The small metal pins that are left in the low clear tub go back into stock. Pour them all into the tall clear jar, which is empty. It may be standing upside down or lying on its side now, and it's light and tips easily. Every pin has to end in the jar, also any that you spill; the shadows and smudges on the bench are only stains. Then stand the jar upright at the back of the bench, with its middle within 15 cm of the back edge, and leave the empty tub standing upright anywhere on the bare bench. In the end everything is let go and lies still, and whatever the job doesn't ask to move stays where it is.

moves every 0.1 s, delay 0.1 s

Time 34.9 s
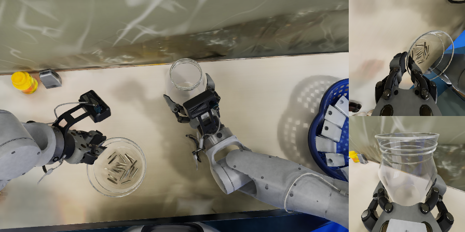C575 R504680318451502587587497549108e600644234 L457681277541590512568478430002e375626213

R498501501 L503491503
R498502500 L503492503e498492504
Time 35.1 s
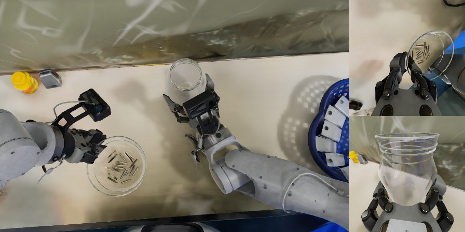C575 R504680319451501587587498549108e599644234 L457680277541590513568479430002e375626214

R499501500 L504492503502500499499e498491504
R499502501501500501490 L502493503
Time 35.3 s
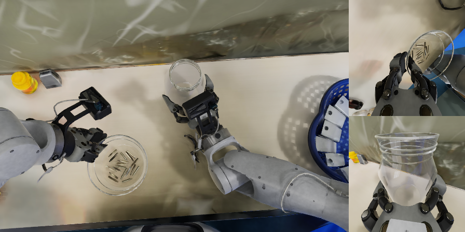C575 R504681319451501587587499549108e599645234 L458678278542590513568479430002e375625214

R499502501 L502494501
R499502500 L502496501
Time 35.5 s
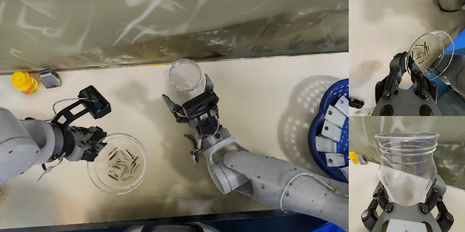C575 R503681319451499587587499549108e598645234 L458677278542590514568480430002e375624215

R499502499 L502497500
R499502499 L501498500
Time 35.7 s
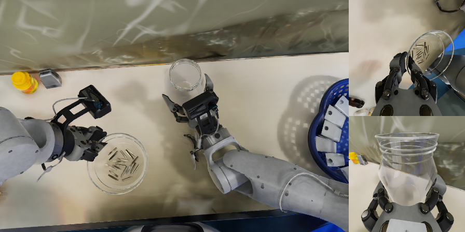C575 R503681319451499587587499549108e598645234 L458677278541590514568480429002e375624215

hold
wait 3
R501501499499500500514 L501494504503500501499
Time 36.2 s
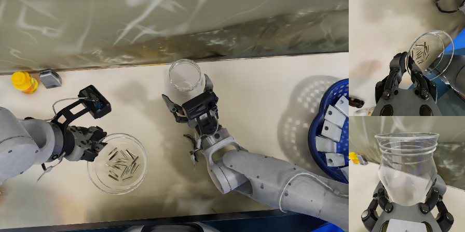C575 R503681319451499587587499549108e598645234 L458676278542590514568480429002e375623215

R501501499499500500514 L502489508505500501499
R502501497500500500512 L502482513508501501499
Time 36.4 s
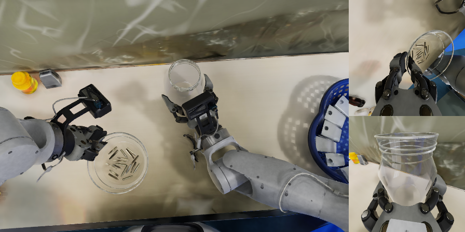C575 R503682318451500587587499549118e598646234 L459674279541590517568482429002e375623215

R503497496 L502477517510500502499
R506496490 L503472520512500502499
